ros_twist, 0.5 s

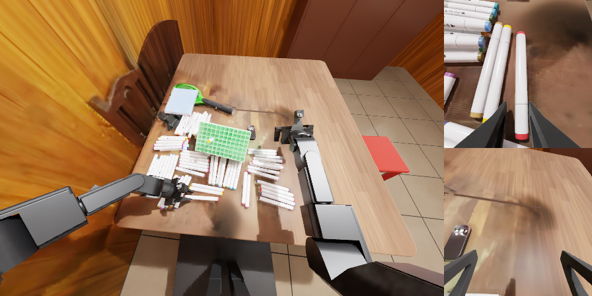R 612 -277 144, 85 -11 -51, -4 -99 15, 99. L 343 158 21, -3 -71 -71, -100 6 -1, 26. Base. Camera 220 23 646, 50 0 -87, 0 -100 0

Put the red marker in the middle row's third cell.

right_twist: {linear: {x: 0.000, y: 0.000, z: 0.000}, angular: {x: 0.00, y: 0.00, z: 0.00}}
right_gripper: {position: 0.099}
left_twist: {linear: {x: -0.002, y: -0.001, z: -0.013}, angular: {x: 0.00, y: 0.00, z: 0.00}}
left_gripper: {position: 0.027}
cmd_vel: {linear: {x: 0.000, y: 0.000}, angular: {z: 0.000}}
